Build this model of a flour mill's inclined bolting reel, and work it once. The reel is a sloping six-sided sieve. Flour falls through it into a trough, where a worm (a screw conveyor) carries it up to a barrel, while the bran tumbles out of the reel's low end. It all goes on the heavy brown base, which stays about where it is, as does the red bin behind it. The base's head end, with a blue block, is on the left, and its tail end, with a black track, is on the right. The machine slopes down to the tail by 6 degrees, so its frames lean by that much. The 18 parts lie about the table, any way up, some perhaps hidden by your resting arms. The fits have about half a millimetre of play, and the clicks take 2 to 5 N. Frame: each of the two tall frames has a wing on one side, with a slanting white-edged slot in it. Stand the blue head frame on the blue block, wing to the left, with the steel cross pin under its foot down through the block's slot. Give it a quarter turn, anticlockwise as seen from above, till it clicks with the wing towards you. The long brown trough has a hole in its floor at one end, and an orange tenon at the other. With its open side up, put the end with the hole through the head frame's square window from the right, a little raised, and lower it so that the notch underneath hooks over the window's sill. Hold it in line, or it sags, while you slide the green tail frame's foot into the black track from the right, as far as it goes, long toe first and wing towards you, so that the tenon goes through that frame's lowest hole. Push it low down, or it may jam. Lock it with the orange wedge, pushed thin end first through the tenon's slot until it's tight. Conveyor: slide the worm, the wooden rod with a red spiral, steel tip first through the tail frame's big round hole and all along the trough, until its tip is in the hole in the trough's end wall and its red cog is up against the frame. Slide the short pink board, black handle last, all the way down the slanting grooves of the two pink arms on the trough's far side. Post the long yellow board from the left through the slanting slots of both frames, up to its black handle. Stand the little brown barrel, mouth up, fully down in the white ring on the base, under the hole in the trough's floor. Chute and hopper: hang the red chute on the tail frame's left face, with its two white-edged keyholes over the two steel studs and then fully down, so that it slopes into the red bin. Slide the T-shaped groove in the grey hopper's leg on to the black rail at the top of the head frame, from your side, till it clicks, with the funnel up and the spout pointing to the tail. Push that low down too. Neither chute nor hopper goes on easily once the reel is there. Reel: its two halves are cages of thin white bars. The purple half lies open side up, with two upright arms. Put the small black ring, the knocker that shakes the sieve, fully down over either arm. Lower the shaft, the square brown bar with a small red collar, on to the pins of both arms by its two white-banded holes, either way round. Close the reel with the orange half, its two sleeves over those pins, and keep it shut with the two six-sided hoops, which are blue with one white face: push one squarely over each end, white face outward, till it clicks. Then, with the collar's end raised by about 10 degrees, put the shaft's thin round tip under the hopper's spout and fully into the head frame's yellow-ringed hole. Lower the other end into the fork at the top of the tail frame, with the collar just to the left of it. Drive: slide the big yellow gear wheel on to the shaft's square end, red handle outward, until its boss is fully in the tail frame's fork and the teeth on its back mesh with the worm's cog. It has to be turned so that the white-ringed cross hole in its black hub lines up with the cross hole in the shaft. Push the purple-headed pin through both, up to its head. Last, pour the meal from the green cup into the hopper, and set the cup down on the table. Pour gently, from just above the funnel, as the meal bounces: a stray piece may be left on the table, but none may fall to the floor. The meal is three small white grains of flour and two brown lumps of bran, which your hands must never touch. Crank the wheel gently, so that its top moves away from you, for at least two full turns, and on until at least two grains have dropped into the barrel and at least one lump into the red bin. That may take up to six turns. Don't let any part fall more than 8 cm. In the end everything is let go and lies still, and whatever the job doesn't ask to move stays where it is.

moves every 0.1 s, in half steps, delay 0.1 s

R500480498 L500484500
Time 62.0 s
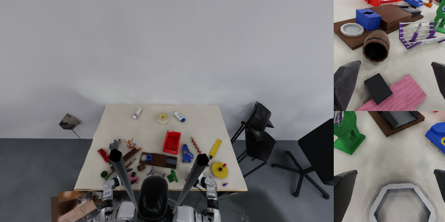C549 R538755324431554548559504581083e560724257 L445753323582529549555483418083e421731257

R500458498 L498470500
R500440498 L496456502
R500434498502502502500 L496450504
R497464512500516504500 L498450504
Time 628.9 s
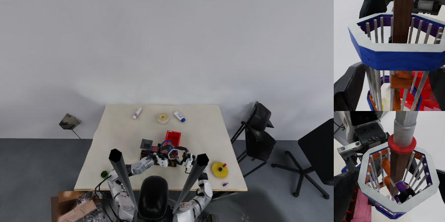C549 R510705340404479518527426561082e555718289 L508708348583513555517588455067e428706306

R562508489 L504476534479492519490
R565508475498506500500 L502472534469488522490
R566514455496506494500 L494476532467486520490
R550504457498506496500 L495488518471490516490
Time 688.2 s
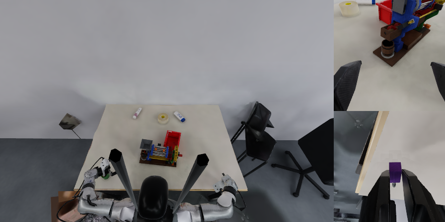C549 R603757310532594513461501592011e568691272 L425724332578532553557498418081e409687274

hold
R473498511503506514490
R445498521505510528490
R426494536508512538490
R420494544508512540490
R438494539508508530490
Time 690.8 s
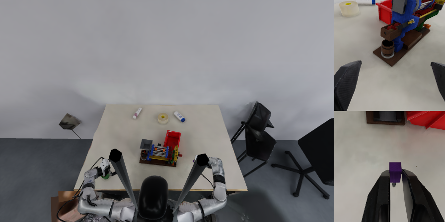C549 R547738342438571532521476595011e565698282 L425724332578532553557498418081e409687274

R451446521504508548490
R451444519504506548490
R447442517505502550490
R445438515507500550490
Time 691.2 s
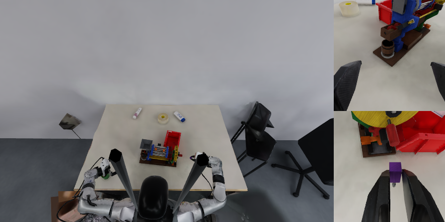C549 R540730345424553537533482593011e565700283 L425724332578532553557498418081e409687274

R442436511507496550490
R440432509506494548490e494522506
R434436509508492544490
R432440509508492540490
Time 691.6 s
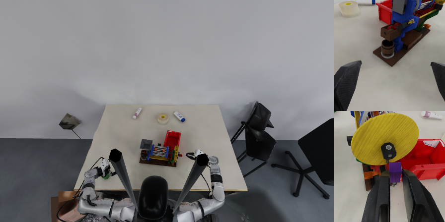C549 R531721347412530537536489593011e564702283 L425724332578532553557498418081e409687274

R446456509507494526490
R460474508505496514490
R470484508504496506490
R470486508504496504490
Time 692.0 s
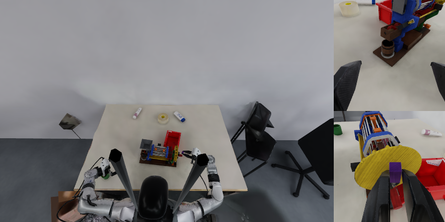C549 R525717348409521537536491593011e563704284 L425724332578532553557498418081e409687274

R470492506
R472494503
R476494501
R482492501
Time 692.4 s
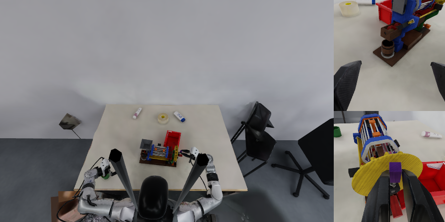C549 R522718349409521537536491593011e563705285 L425724332578532553557498418081e409687274

R484492501
R486490501
R488490501
R488490499
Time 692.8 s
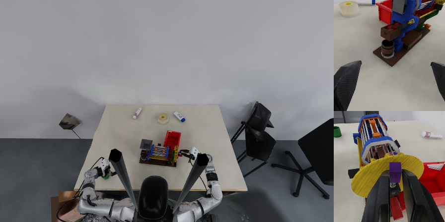C549 R522717349409520536535491593011e563705286 L425724332578532553557498418081e409687274

R492494498
R494494498
R498496500
R498496500
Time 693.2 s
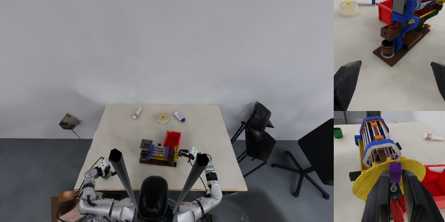C549 R521717349409520536534490593011e562705286 L425724332578532553557498418081e409687274

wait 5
R500504502
R498506502502500502490
R500510502
R502512502
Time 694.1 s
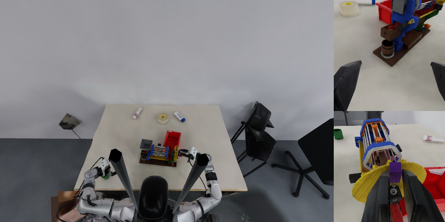C549 R520717349408518535534489594012e562705286 L425724332578532553557498418081e409687274

R504514502
R504514500
R504516500
R502516500
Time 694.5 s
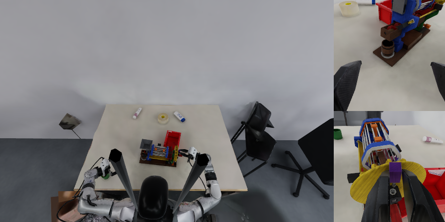C549 R520717350408518536534489593012e562706287 L425724332578532553557498418081e409687274

R502516500
R504516500
R504520500
R504522498
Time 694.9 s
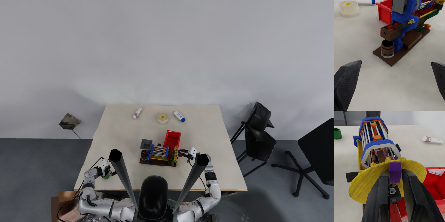C549 R520718350408517536534488593012e561707287 L425724332578532553557498418081e409687274

R502524498
R502526500
R500524500
R500528500494502498490
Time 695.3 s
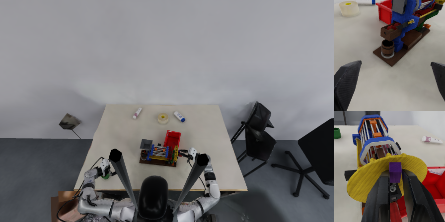C549 R520719350408516536534487593012e561708287 L425724332578532553557498418081e409687274

R500530498492502498490
R500500500500500500490
hold
hold
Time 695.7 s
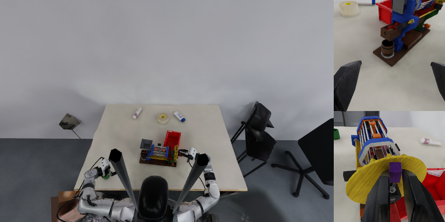C549 R519719351408515536535487593012e561708287 L425724332578532553557498418081e409687274

R502504500
R502504500
R502504500
R502504500
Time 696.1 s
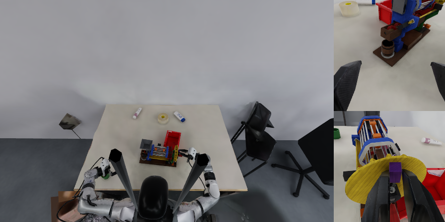C549 R519719351408516536534487593012e561708287 L425724332578532553557498418081e409687274

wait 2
R502502500
R502500498498500500490
R504498498
R504496496496500502490
R502496496494498502490
R502494496
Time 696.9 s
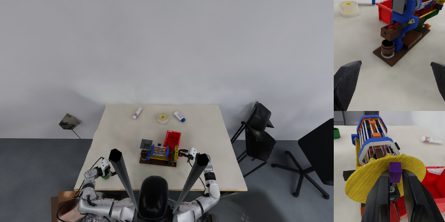C549 R520719350408517536535489593012e561708287 L425724332578532553557498418081e409687274

R502494496496498504490
R504490498
R502490500498500504490
R502492500
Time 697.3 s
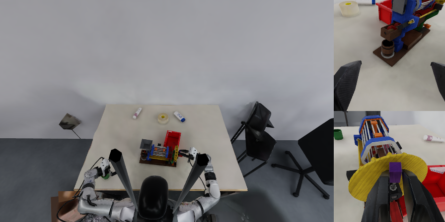C549 R521719350408517535534492594012e561707287 L425724332578532553557498418081e409687274

R500496500
R500498500
R500500500
R498502500
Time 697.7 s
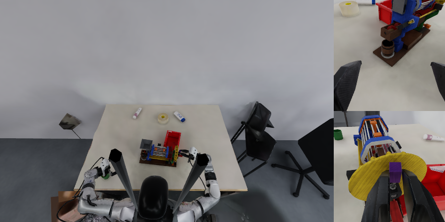C549 R521719350408517535534492594012e561707287 L425724332578532553557498418081e409687274

R498504500
R498506498
R498508498
R496510498498498500490
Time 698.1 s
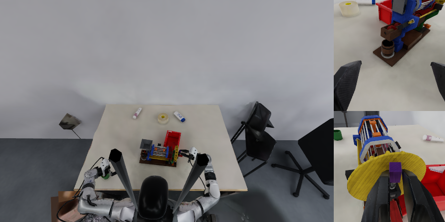C549 R521720350408516535534491593012e561708287 L425724332578532553557498418081e409687274

R496516500
R496520500
R496514502
R496512500
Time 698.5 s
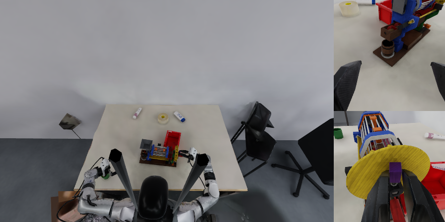C549 R520722350408517535534492594012e560709288 L425724332578532553557498418081e409687274

R498514500
R498514500
R498516500
R498518500
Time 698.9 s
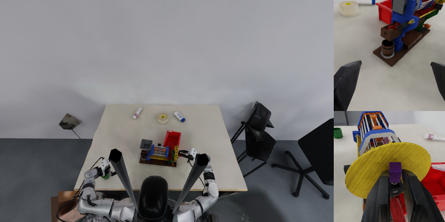C549 R520723351407516534534492594012e560710288 L425724332578532553557498418081e409687274

R498518500
R498512498
R500512498
R498510498
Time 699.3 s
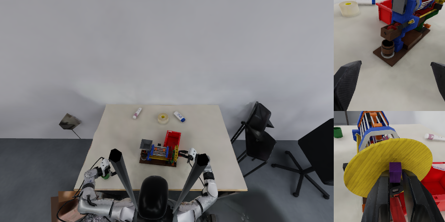C549 R520724351407515534533491594012e559710289 L425724332578532553557498418081e409687274

R500512498
R500510498
R500512498
R498510498
R500510498
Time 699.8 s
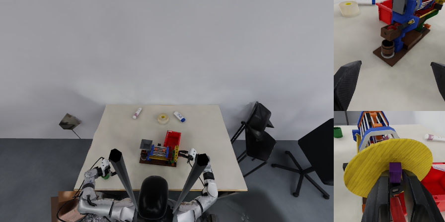C549 R520724351407515535533490594012e559710289 L425724332578532553557498418081e409687274

R498510498
R498512498
R498512498
R498512498
R498512498
R498512498
R498514498
R498514498
R498512498
R498512498
R498512498
R498512498
R500508498
R502504500498500500490
R502504500498500500514
R500504500498500500510
R498502498500500500507
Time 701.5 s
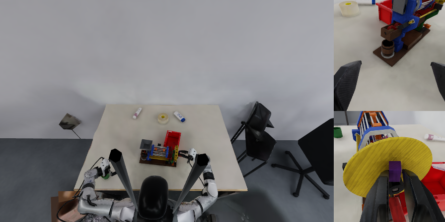C549 R521726351408517535534492594021e559711288 L425724332578532553557498418081e409687274

R496494498
R496492498
R498490500
R498492500
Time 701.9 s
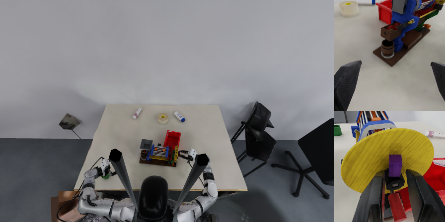C549 R520726350408517535534492594021e559711288 L425724332578532553557498418081e409687274

R498492500
R498492500
R500494500
R502496502
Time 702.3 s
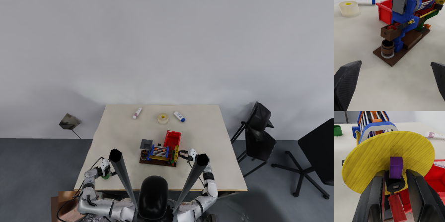C549 R520725350408516534533491594021e559711288 L425724332578532553557498418081e409687274

R502496502
hold
hold
hold
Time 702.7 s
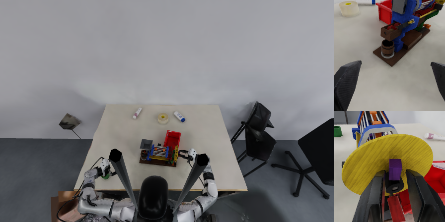C549 R520725350407516535533491594021e559711288 L425724332578532553557498418081e409688274

R512498495 L481514521502490506488
R522496491 L462528540503482512488
R526496491 L456532546501478514493
R526496491 L469548522501476510500
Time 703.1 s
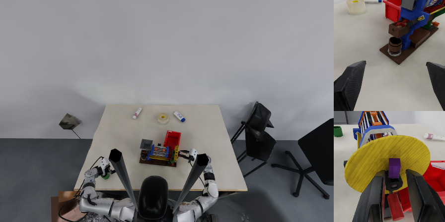C549 R523724349407516535533490594021e560710288 L421728336572535559563500422070e409690276

R526496491 L484564499500476502500
R528496491 L495576484500476496500
R520500493 L501564472503472490500
R510502497 L502558458503468488500
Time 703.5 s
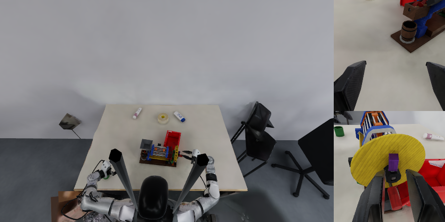C549 R526722348407515534533490594021e561709287 L419740335563536569574500433070e408695276

R504504498 L504540462503474488500
R504504500 L502532458503470486500
R502504498 L493530448501464486500
R502504498 L486530431497458486500e494514464
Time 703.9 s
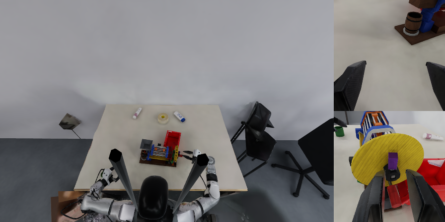C549 R527722348407515535533491594021e561709286 L419748326551531580585494448070e408698273

R502504498 L482524427497458488500e496514460
L484506431500464492500
L489496436504470494500
L489502436498474498500
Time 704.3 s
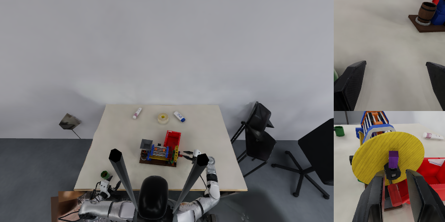C549 R527723348407516535534491594021e561709286 L415750314532530590595489470070e407700267

L484508429492478502500
L484510421486482505500
L490510416484486505500e502490452
L474510457492478506500
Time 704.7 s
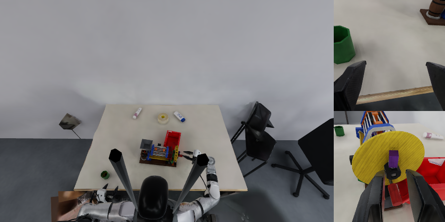C549 R527723348407516535534491594021e561709286 L410753300517539591599491485070e407700263

L460508502503472510500
L447516529503466510500
L449522525498468506500
L457520522498472504500e501506490
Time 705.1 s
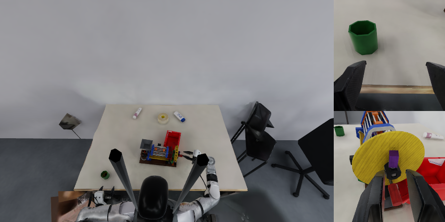C549 R527723348407516535534491594021e561709286 L402753305499534594600498502070e407700260

L472518505494482502500e501502484
L480512509496488500500
L489508519500492500500
L485510515500488500500
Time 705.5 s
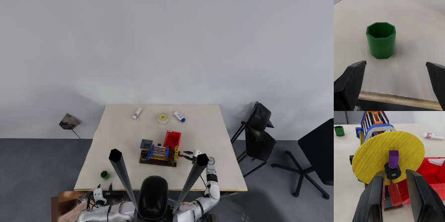C549 R527723348407516535534491594021e561709286 L397754309489534593599499512070e407701260

L484512507498488500500
L488512503496490498500
L488512501496490498500e501502486
L488512501496492498500e501504484
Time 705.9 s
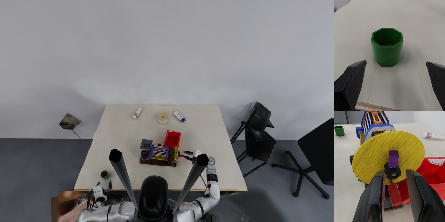C549 R527723348407516535534491594021e561709286 L394755311482533593598500520070e407702260

L492508506498494500500
L497506510500496500500
L500510500
L504510496
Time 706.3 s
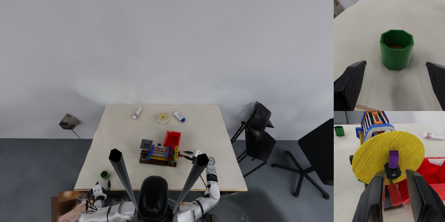C549 R527723348407516535534491594021e561709286 L392755313478533592597500524070e407702259

L506508494
L506508492
L506508492
L508506494
L508506496
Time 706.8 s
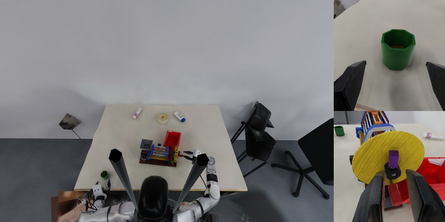C549 R527723348407516535534491594021e561709286 L392755313477533592597500524070e407703259

L506506496
L502504498
hold
hold
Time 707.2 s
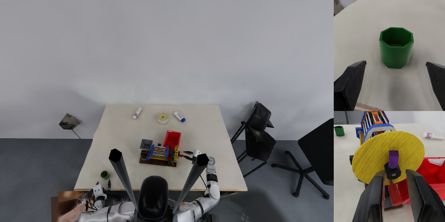C549 R527723348407516535534491594021e561709286 L392756312478534592597500523070e407703259

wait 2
L497508516498504500500
L492514534498506498500
L486520545498506498500
L480520545498504500500
L480518541
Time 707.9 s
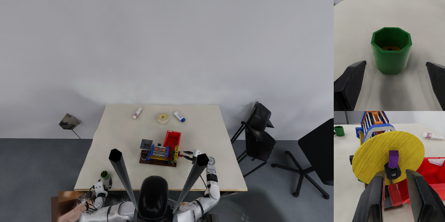C549 R527723348407516535534491594021e561709286 L393759319484535592598498518070e408706260

L480516537
L481510529e504520498
L485508523e504518496
L491498518
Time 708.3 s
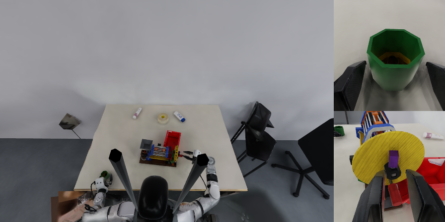C549 R527723348407516535534491594021e561709286 L391762325484536592598498518070e408710261

L491496510
L494490506502498502460
L494490506502498502460
L496490506502500502460
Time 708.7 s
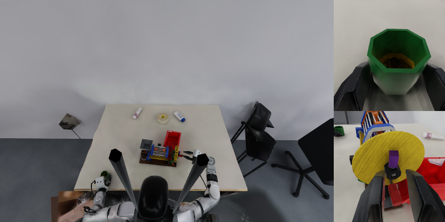C549 R527723348407516535534491594021e561709286 L390763325483537592598499518045e409711261

L496492506502500502460
L496492504502500502460
L496494502502500502460
L498486502
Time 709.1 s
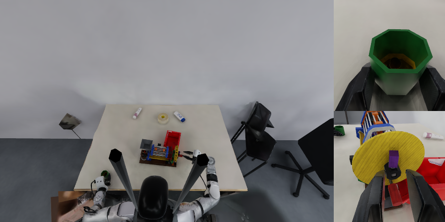C549 R527723348407516535534491594021e561709286 L390762325483536592598499518045e408710261

L498478500
L500466502
L500460502
L498470502504496496490
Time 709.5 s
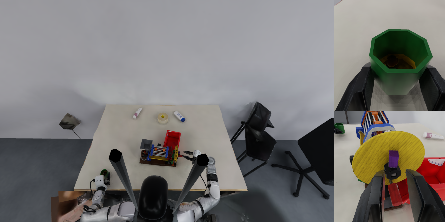C549 R527723348407516535534491594021e561709286 L390757326485536592599501516046e408706262

L500484502504496496490
L498496502502496498490
L496498500
L496500500e502504492
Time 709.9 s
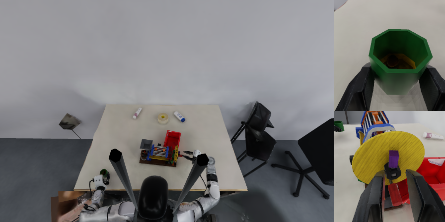C549 R527723348407516535534491594021e561709286 L390756326484536592599500517045e407704262

hold
hold
hold
hold
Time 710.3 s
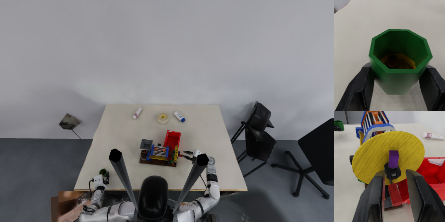C549 R527723348407516535534491594021e561709286 L390755326483536592598500518046e407704261

hold
hold
hold
hold
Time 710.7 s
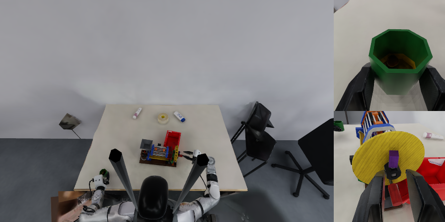C549 R527723348407516535534491594021e561709286 L390756326483536592598500518046e407704261

hold
hold
L511478521504514502490
L522456545508528504490
L537440562512540503490
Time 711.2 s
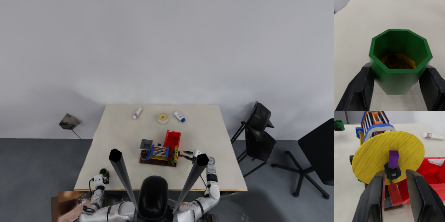C549 R527723348407516535534491594021e561709286 L392753329490534593599501511046e407703262

L542434570514542503490
L548436568512540501490
L551436565510540501490
L561436563508542500490
